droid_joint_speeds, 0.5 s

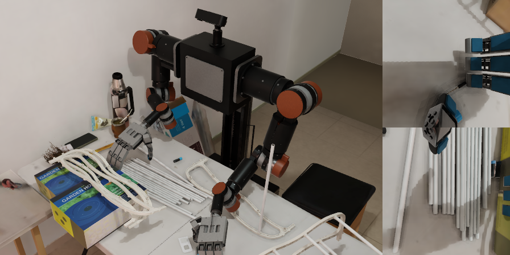R joints 105 -101 25 75 -60 -68 -105, 386 -169 78, -21 -1 -98, -82 55 17, 140, tips -101 -34 149, -163 -199 128, -134 -218 126, -104 -235 124. L joints -99 -97 -95 58 -59 34 -104, 577 450 19, -16 20 -97, 50 86 9, 32, tips -100 66 135, -98 113 134, -68 123 129, -40 134 122. Camera 1417 1106 1380, -62 -55 -56, -67 75 0

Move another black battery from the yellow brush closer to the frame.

[0.00, 0.00, 0.00, 0.00, 0.00, 0.00, 0.00, 0.00, 0.000, 0.000, 0.000, 0.000, 0.000, 0.000, 0.000, 0.000, 0.000, 0.000, 0.000, 0.000, -0.01, 0.01, 0.01, -0.02, 0.02, 0.02, -0.03, 0.68, 0.002, -0.001, 0.000, -0.001, 0.002, 0.001, -0.013, 0.022, 0.012, -0.011, 0.022, 0.014]
